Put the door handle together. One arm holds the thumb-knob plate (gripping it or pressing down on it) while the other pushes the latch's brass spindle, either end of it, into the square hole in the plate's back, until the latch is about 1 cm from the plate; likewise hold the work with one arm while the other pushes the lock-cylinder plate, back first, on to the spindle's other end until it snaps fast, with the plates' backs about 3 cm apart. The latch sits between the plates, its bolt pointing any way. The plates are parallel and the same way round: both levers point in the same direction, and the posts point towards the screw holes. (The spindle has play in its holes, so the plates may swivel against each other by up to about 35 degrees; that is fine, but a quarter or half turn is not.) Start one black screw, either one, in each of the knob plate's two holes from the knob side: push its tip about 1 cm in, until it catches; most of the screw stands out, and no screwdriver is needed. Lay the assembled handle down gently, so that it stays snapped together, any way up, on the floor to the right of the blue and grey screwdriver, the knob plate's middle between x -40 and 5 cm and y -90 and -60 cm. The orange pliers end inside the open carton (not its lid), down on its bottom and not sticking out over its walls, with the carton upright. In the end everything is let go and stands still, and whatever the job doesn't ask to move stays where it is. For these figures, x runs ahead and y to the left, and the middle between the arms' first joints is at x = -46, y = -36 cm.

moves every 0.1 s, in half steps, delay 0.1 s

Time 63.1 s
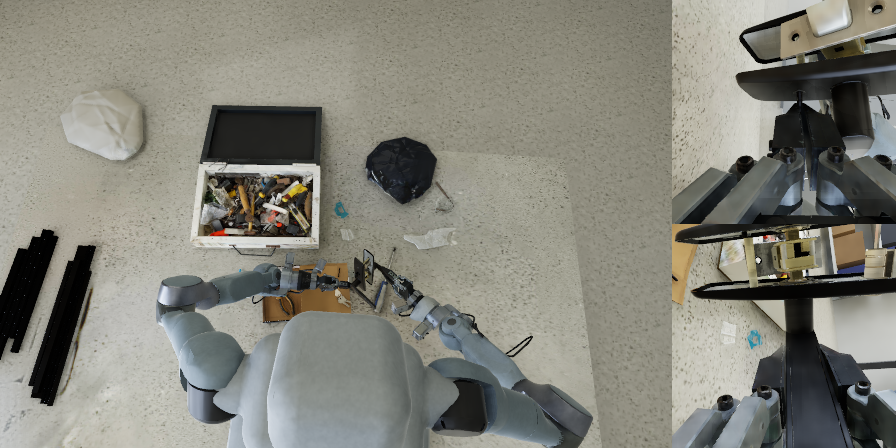C571 R535827321433527570494405531022e620741215 L517832306599508491508401509002e398754281

hold
L500500500500500500514
L500500500500500500510
L500500500500500500506
hold
L482500501
L464498504
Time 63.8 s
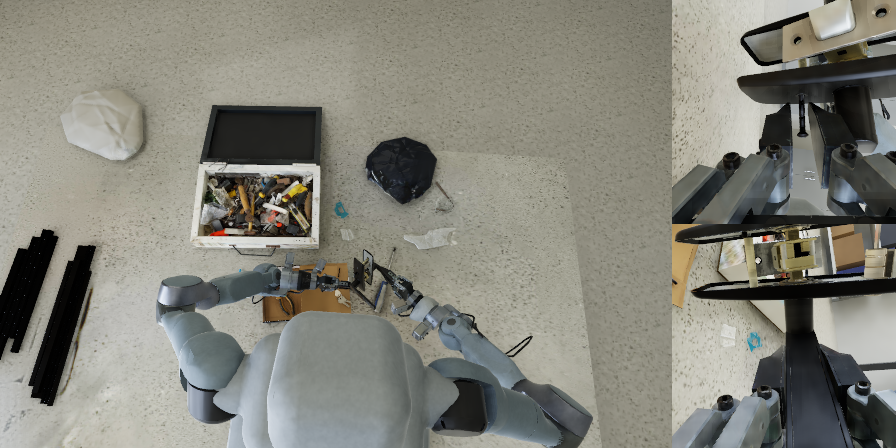C571 R535826320433526569495405531022e620740215 L517832306599507491508401509011e396752281

R516498501 L444502507502498506500
R532496500 L434504509504498510500
R560494503 L451510512511496519500e454458500
R580492506 L469518516515492529500e452454496
R600490507500500500490 L489514513518492533500
